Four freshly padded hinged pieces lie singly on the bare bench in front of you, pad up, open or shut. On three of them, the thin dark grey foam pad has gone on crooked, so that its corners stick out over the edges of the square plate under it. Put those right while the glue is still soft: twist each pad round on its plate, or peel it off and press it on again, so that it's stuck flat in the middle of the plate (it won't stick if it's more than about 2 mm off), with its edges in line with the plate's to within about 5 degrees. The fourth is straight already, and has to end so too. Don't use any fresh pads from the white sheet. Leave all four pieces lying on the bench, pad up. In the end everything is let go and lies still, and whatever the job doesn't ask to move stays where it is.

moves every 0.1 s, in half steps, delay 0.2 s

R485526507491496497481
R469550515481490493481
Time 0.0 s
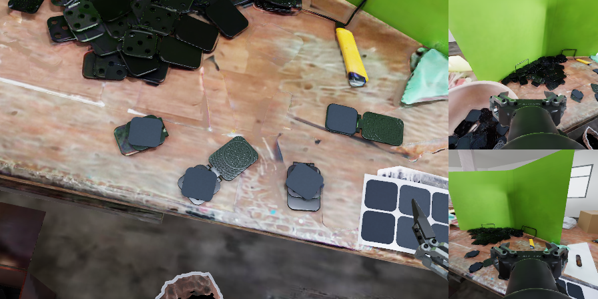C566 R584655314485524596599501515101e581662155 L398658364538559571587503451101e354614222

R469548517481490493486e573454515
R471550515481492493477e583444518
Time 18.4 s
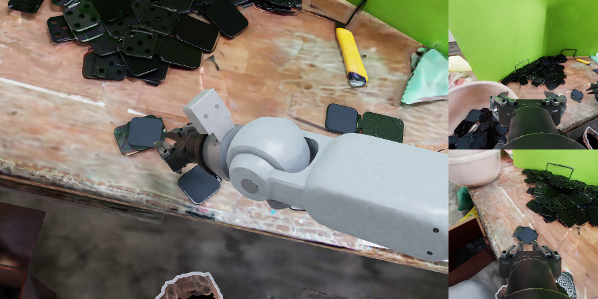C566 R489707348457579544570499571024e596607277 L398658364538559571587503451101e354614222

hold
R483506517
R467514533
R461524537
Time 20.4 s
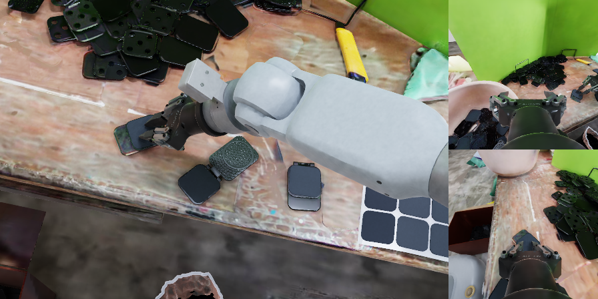C566 R481714354441579520531499595024e581603287 L398658364538559571587503451101e354614222

R539436486500500500537e553472470
R557432482500500500540e565472459
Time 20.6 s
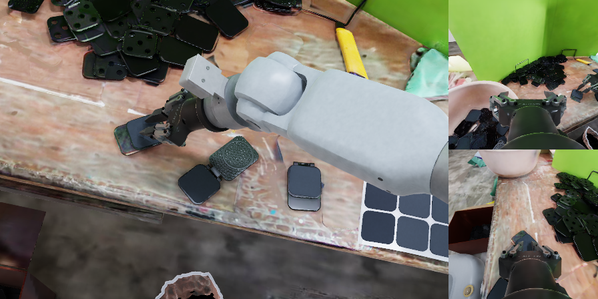C566 R481713354441578520531498595024e581602287 L398658364538559571587503451101e354614222

R559438478500500500540
R560444474498500499539
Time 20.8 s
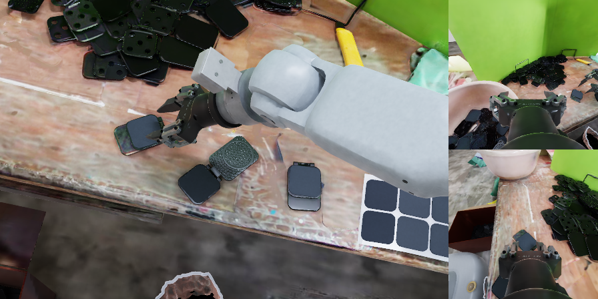C566 R487705353442579520531498595056e588598283 L398658364538559571587503451101e354614222

R562446475498500499526
R539470484500502500512
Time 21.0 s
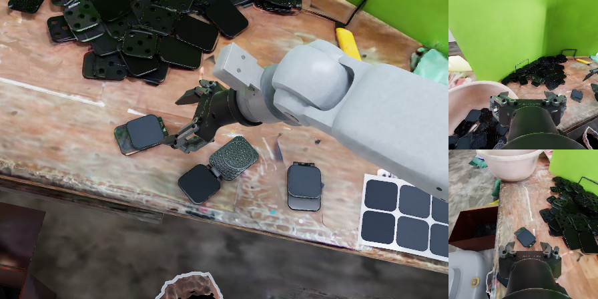C566 R492700351442579520531499595074e592596280 L398658364538559571587503451101e354614222

R513490494
R498502495
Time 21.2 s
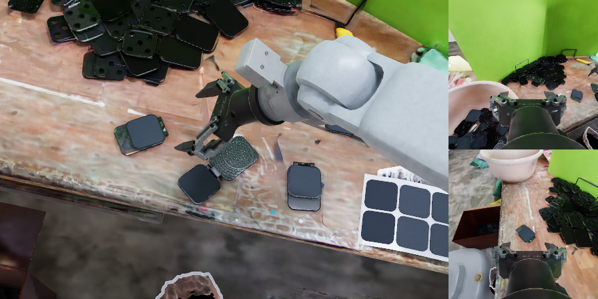C566 R499694349442579520531499595099e598592275 L398658364538559571587503451101e354614222

hold
hold
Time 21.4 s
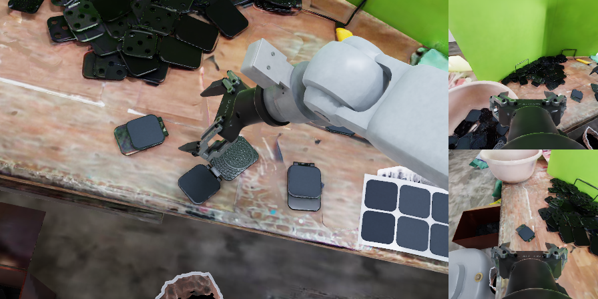C566 R499693348442579520532499595100e599591274 L398658364538559571587503451101e354614222

hold
hold
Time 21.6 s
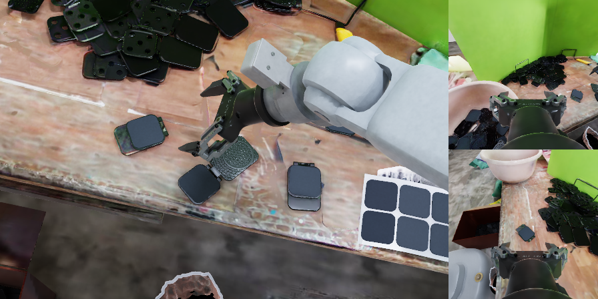C566 R499693348442579520532499595100e599591274 L398658364538559571587503451101e354614222

hold
hold
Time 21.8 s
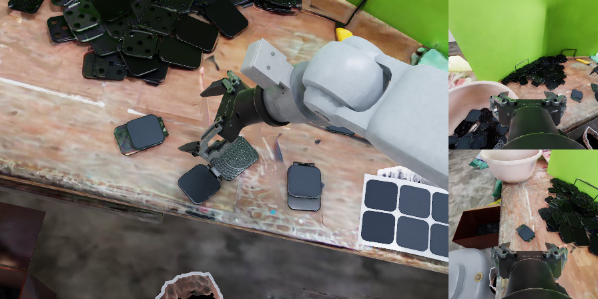C566 R499693348442579520532499595100e599592274 L398658364538559571587503451101e354614222

hold
hold
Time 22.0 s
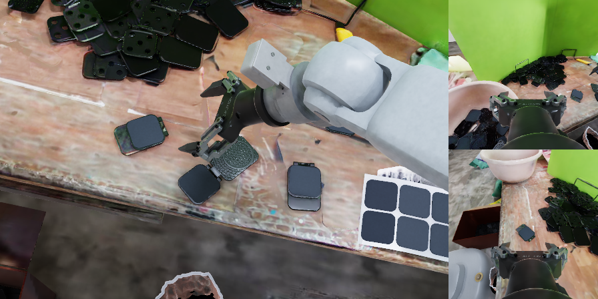C566 R499694348442579520532499595100e599592274 L398658364538559571587503451101e354614222

hold
hold
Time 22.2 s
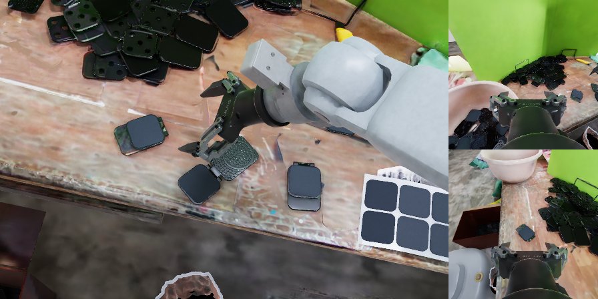C566 R499694348442579520532499595100e599592274 L398658364538559571587503451101e354614222

hold
hold
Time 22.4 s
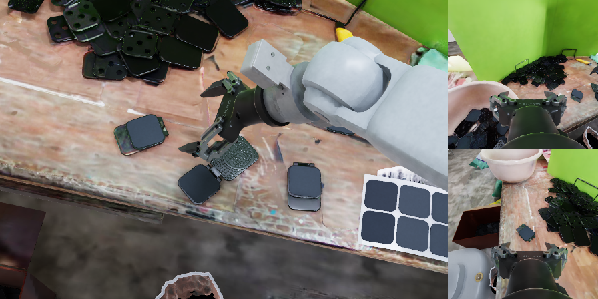C566 R499694348442579520532499595100e599592274 L398658364538559571587503451101e354614222

done
